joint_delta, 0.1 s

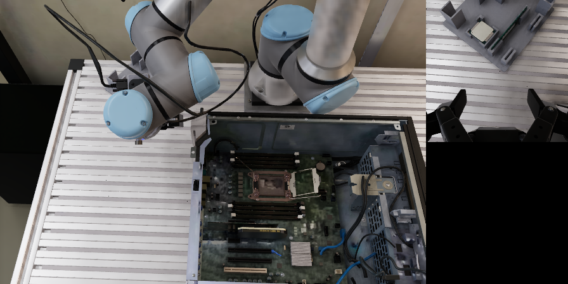R joints 28 -87 129 -118 -117 -62, 309 177 95, 2 -50 -87, -100 -5 0, 88. Camera 165 696 904, 0 -50 -86, -100 0 0

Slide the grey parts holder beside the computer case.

R503525510490464514500
